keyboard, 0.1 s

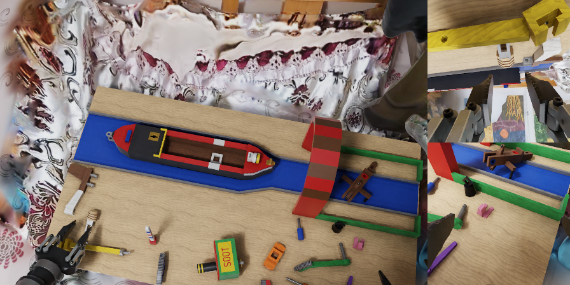R 390 1057 185, -21 57 80, 97 1 25, 100. L -297 1107 280, 31 49 81, -93 -2 37, 33. Camera 1290, 0 92 40, 100 0 0

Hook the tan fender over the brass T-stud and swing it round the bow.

L> a1 f1 w2 q1
